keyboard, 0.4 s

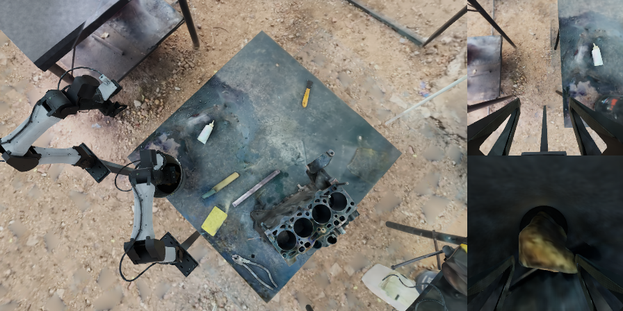R -313 1111 87, -1 100 7, 99 0 13, 91. L -477 986 391, 37 85 38, 71 0 -70, 74. Camera 1249, 0 99 16, 100 0 0

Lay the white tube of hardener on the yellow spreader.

R> d16 r83 w17 i12 e5 j1 x17 L> x1
